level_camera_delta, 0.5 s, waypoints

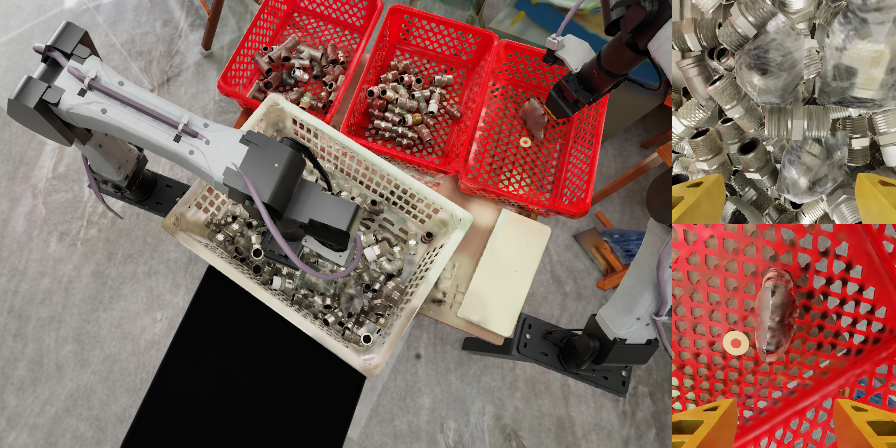R 447 656 429, 0 100 9, 83 -5 56, 44. L -52 643 156, 6 100 -3, -39 0 -92, 59. Camera 769, 1 96 27, 100 -1 0

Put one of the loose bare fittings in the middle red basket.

R489476418500514505501 L502552494501500502501
